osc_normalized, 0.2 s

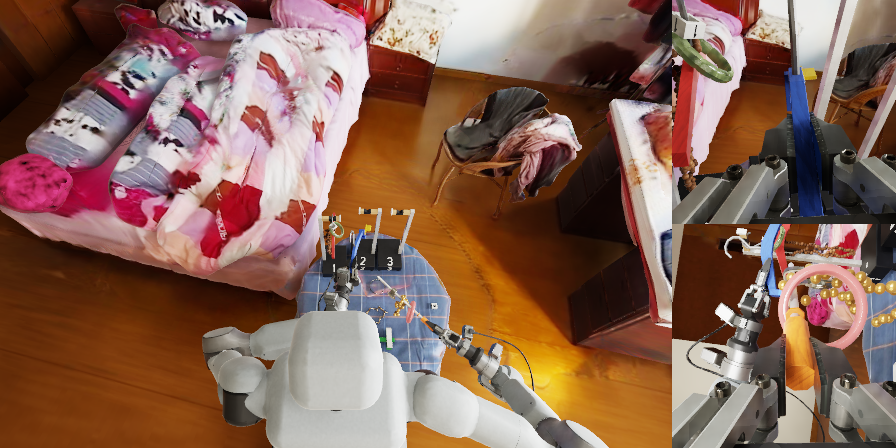R 264 -305 229, 57 82 4, 12 -3 -99, 17. L 485 -49 290, 94 -26 -19, -22 -95 21, 10. Camera -100 -13 1442, 53 2 -84, 2 -100 -1

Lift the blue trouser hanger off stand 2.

[0.000, 0.000, 0.000, 0.000, 0.000, 0.000, 1.00, -0.083, 0.063, -0.032, -0.041, 0.094, -0.097, 1.00]
